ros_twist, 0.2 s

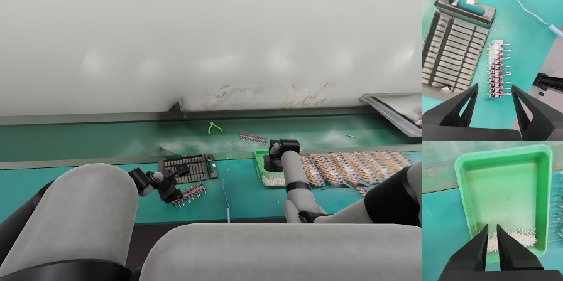R 532 -231 41, 32 -3 -95, -10 -99 0, 16. L 405 190 65, 20 -41 -89, -88 -47 1, 66. Base. Camera 63 59 712, 70 -1 -72, 0 -100 1

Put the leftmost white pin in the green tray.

right_twist: {linear: {x: -0.134, y: 0.045, z: 0.112}, angular: {x: 0.00, y: 0.05, z: -0.06}}
right_gripper: {position: 0.018}
left_twist: {linear: {x: 0.000, y: 0.000, z: 0.000}, angular: {x: 0.00, y: 0.00, z: 0.00}}
left_gripper: {position: 0.068}
cmd_vel: {linear: {x: 0.000, y: 0.000}, angular: {z: 0.00}}
